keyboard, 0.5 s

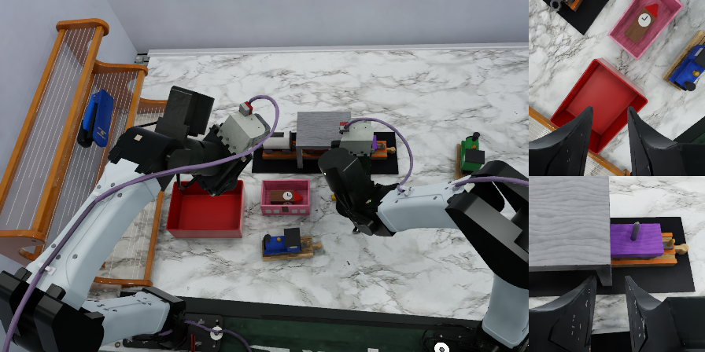R 97 805 496, 10 37 92, 99 -4 -9, 31. L -151 687 402, 39 83 39, 58 11 -81, 34. Camera 865, -10 86 50, 99 12 0

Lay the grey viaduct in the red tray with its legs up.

R> d1 f6 w7 x1 L> x1
